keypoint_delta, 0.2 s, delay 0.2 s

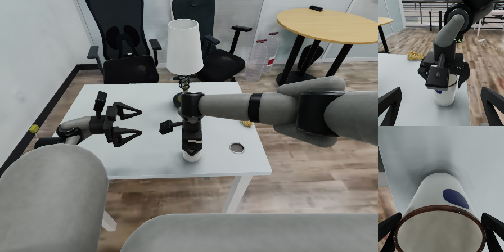R 7 552 437, 0 100 0, -1 0 100, 89. L -163 416 416, 98 8 17, 18 0 -98, 90. Base. Camera 625, 0 72 69, 100 0 0

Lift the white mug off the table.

R499507500 L500500500500500500500499500 B500500500
